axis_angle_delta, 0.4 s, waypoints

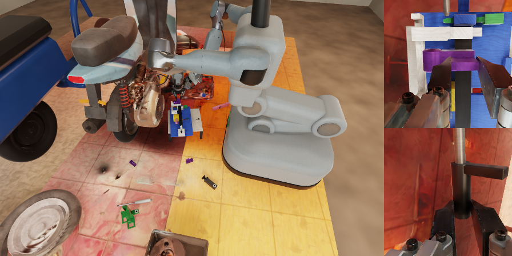R 481 -247 175, 72 25 -65, 61 23 76, 15. L 405 -84 235, 10 -22 -97, -94 -34 -2, 22. Camera 63 880 1126, 16 -63 -76, -97 -25 0

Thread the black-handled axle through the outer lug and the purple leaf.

right position: 0.2 0.0 0.1; rotation: 0.26 -0.85 -0.46 0.4; gripper: 0.0
left position: 0.0 -0.2 -0.1; rotation: -0.94 0.14 0.31 0.2; gripper: 0.0
